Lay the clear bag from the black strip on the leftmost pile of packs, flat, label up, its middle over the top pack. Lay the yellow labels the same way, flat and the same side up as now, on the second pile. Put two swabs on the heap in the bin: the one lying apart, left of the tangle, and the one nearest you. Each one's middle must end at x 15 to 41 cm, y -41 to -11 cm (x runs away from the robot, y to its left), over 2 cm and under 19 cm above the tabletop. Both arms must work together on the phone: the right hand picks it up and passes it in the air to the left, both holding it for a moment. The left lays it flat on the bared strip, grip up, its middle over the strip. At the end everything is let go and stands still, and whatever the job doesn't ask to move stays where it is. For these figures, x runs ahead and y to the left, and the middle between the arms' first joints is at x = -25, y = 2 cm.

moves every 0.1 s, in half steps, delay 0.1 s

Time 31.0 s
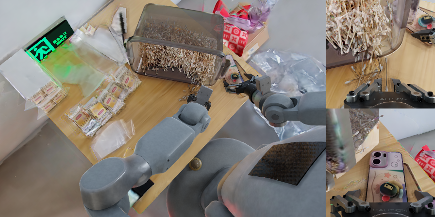C575 R574747354477570567594499533100e663639290 L539749332522584550590502457018e467638240

R498510499 L500508500
R496504501498502500460 L500508498498500499482
R498502499500502500460 L499508494498500499482
R498498500500500502468 L497506495498500500491
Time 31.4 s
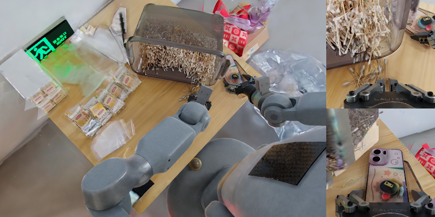C575 R574749354477571567594499533083e662640290 L540749332523584549590501457005e468639240

R498500499500500502483 L499504494
R498500500500500500483 L499504494
R498500500500500500483 L499504494
R505494495 L494502485
